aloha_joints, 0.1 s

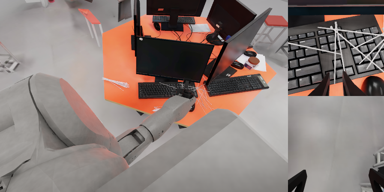R joints 6 -8 -1 97 0 -41 0, 594 -289 151, 78 -8 -63, 0 -99 13, 89. L joints 6 1 10 -76 29 28 -41, 609 415 67, 49 50 -71, 72 -69 0, 18. Torso joints -158. Base. Head 58 58. Camera 80 82 875, 30 47 -83, 84 -54 0
[0.105, 0.026, 0.172, -1.323, 0.507, 0.489, -0.721, 0.20, 0.101, -0.138, -0.011, 1.701, -0.006, -0.713, -0.001, 0.99, -0.158, 0.000, 0.000, 0.000, 1.020, 1.004]

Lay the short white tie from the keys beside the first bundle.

[0.134, 0.043, 0.177, -1.265, 0.507, 0.484, -0.709, 0.21, 0.101, -0.138, -0.011, 1.701, -0.006, -0.713, -0.001, 0.99, -0.158, 0.000, 0.000, 0.001, 1.020, 1.004]
